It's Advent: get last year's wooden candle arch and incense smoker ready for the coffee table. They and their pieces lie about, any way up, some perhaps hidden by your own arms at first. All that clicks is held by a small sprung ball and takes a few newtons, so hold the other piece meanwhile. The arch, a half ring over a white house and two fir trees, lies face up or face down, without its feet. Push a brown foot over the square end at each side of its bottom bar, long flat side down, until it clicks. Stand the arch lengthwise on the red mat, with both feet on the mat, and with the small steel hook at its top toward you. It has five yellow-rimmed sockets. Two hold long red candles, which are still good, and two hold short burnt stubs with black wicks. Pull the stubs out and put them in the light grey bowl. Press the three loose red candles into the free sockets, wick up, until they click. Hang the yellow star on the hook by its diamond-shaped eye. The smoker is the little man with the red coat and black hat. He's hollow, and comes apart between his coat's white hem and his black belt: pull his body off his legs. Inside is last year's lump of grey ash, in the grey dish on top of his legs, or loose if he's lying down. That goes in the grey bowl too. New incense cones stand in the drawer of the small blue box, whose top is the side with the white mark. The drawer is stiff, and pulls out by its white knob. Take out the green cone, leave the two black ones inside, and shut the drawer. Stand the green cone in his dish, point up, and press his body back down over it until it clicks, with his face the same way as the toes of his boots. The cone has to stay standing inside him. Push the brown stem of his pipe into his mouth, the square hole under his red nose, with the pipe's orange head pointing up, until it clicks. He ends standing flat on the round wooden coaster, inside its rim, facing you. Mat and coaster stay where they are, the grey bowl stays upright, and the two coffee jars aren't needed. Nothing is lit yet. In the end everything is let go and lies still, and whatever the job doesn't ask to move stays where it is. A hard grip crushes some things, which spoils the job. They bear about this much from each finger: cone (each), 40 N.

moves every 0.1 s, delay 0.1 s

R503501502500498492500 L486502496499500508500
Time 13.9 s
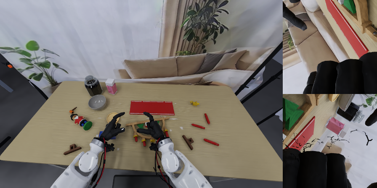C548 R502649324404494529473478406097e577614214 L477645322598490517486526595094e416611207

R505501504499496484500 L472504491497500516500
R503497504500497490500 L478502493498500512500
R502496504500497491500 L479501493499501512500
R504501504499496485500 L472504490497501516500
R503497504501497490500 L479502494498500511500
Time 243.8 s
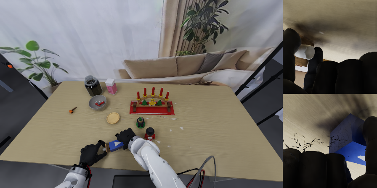C548 R474670307453587483534501406044e555618218 L448671297570565530463498593026e397593197

R498501498 L509499504
R499501498 L509499504
R499501498 L509499504
R498501498 L506499503
R498501498 L504499502
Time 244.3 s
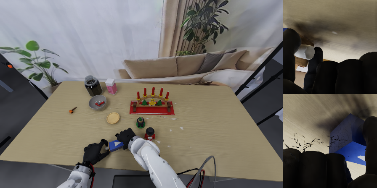C548 R474670307453587483534501406044e555618218 L451671298570565530463498593026e398594197

R499501498 L502499501
R499501498 L502499501
R498501498 L502499501
R498501498 L502499501
R499501498 L502499501
R499501498
R498501498
R498501498 L491496497
R499501498 L481493493
R499500499500500500524 L478484497500499501500
R499500500500500500524 L483477504499497501500
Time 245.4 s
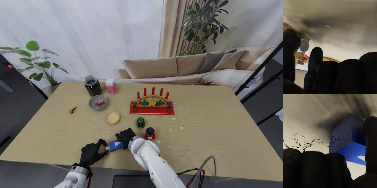C548 R474670307453587484534501406045e555618218 L447668297570565530463498593026e396592197

R499500500500500500512 L480483514500495500500
R498496502 L474493520500494500500
R498496502 L470499523500493500500
R497496502 L478499517501495500500
R498486502 L478500516500495500500
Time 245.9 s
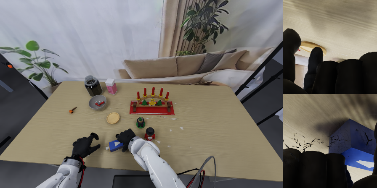C548 R475672307454587483534500406059e555618218 L436662305568564536455498589026e393589198

R498477502 L474500520499494500500
R498472502 L469498525500493501500
R499481501 L478498517501495501500
R506482503502498500500 L478499517500495500500
R515480503502495498500 L474500520500493500500
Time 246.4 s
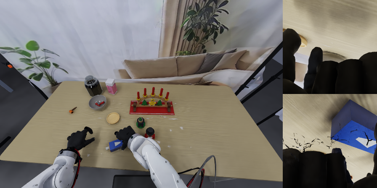C548 R476662307454587483536500407059e556618218 L424662314564564542446499584026e393591201

R519476506502495498500 L469498525501492500500
R513482507502497499500 L479499517500495500500
R517483507503496498500 L478499517500495500500
R525481507503493496500 L474499520500493500500
R530478510504493495500 L469498524500492500500
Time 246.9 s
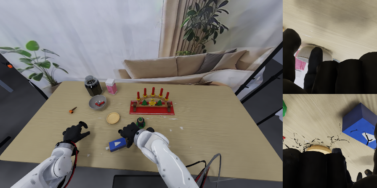C548 R484655308459589481544500410059e561618219 L414661324560564548438499579026e394594205

R521484509503495497500 L478499517500495500500
R520484508503495497491 L477499517500495500508
R526481507503493496491 L474500520500493500508
R531477510504492496500 L469497524500492500500
R521484509504495497500 L479498517500495500500
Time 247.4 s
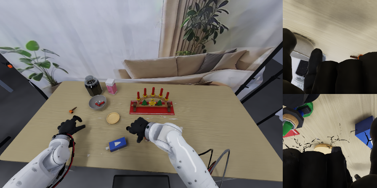C548 R497647311468593480555500416054e570617223 L402661334555564554430499572032e395598211

R521484508504496497496 L478498517500495500509
R525481506503493496495 L474500520500493500509
R531478510504493495500e529490517 L469499524500492500500
R521484509503495497500e525490514 L479499516500495500500
R515494506503496497500 L479499516500495500500
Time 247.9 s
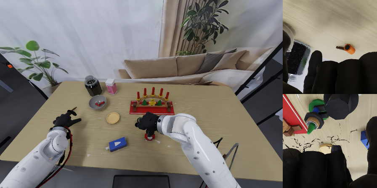C548 R509639314477595481563500423049e580614229 L390659344549563560423499564040e396601219

R512500504502496498500 L475500519500493499500
R514503504502497498500 L470498524500492499500
R510502503e517491506 L479499516500495500500
R504500501e516492507 L479499516500495500500
L477501517499494500500
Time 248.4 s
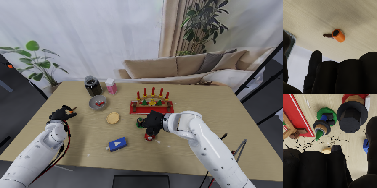C548 R515639316481597483567500425049e588611231 L379659353544563564417499556040e398602228

R498499500 L477499518500494500500
R498499500 L481499515500495500500
R498499500 L487501510500497499500
Re507496505 L490504507500498500500
Re508495506 L492507505
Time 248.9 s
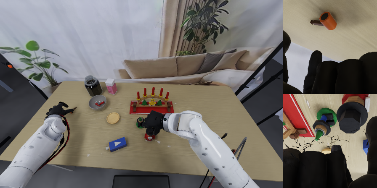C548 R515639316480597483567501426049e590610232 L370659360539563568413500550040e400603237

L493507505499498500500
L493506504
L494505504500498500500
L494505503
L494505504
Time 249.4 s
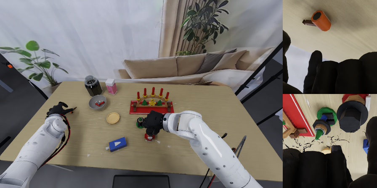C548 R515639316481597483567501426049e591609233 L367661362537563568412500548040e401603241

L494505503500498500500
L496503501
L499502499
L498501499
L498501499
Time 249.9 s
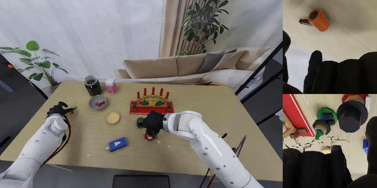C548 R515639316481597483567501426049e591608233 L366662364536563569411500546040e402604244

L499501499
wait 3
R500510501500499500500 L499512500500501500500
R500521501 L499523500501502500500
R501525500498499500500 L499525500
R500522498 L498521501501501500500
R500515499 L499514502
R500510498 L499510500
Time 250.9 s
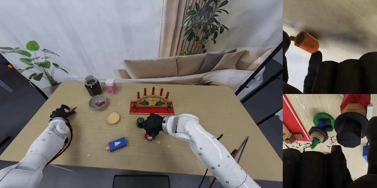C548 R515647317480597483568501427049e591609232 L365672364538562569413499549040e406604250

R500506499500499500460e504497503 L500504501500500500460
R500504500500499500460e505497503 L500502501500500500460
R501503500500500499478 L500505498499500500480
R501503500499501499478 L500505498498500500480
R501503499499500499478 L501505498498500499480
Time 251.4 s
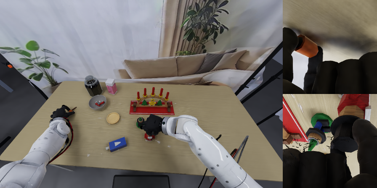C548 R514649317480596483569501427028e592608233 L365672365538561570413498549026e407604253

R501503499 L501505497
R501493499 L501494497
R501482499 L501482497
R500473501 L500473498
R500470503 L500470500
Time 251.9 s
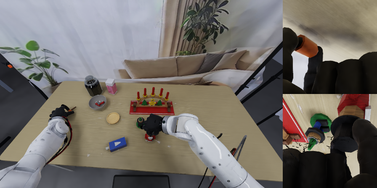C548 R515645316481596480569499427028e592608233 L365668364538562569413499549026e405604249

R500482503 L500483500
R500492502 L500494500
R500497500
R500497501
R499498501
